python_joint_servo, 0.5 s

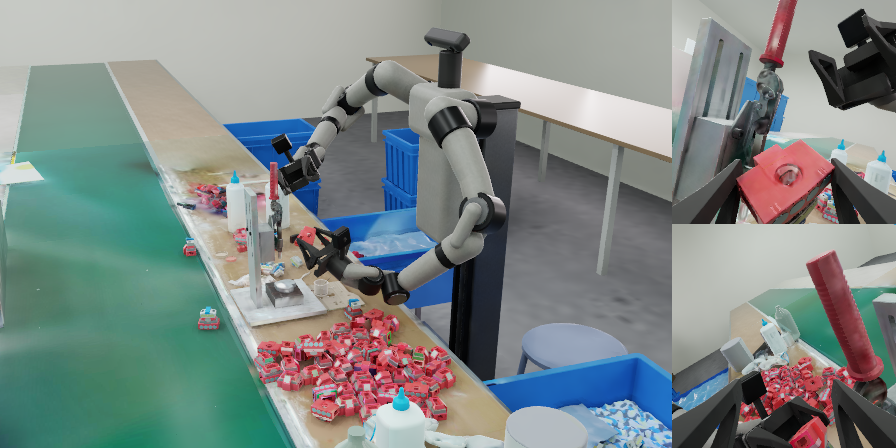R joints -29 66 -56 -127 74 -10 -27, 406 0 321, 36 93 6, 84 -30 -45, 55. L joints -8 51 -55 -93 73 -56 -54, 401 83 202, 46 -76 47, -89 -39 23, 55. Camera 940 1687 853, -33 -88 -34, -93 36 0
right.servo_j([-0.514, 1.156, -0.973, -2.209, 1.294, -0.170, -0.473])
right.gripper.move(0.055)
left.servo_j([-0.142, 0.890, -0.963, -1.616, 1.272, -0.981, -0.936])
left.gripper.move(0.055)

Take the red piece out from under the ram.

right.servo_j([-0.465, 1.151, -0.989, -2.262, 1.508, -0.180, -0.455])
left.servo_j([-0.041, 0.836, -0.871, -1.807, 1.576, -0.986, -1.174])
left.gripper.move(0.013)
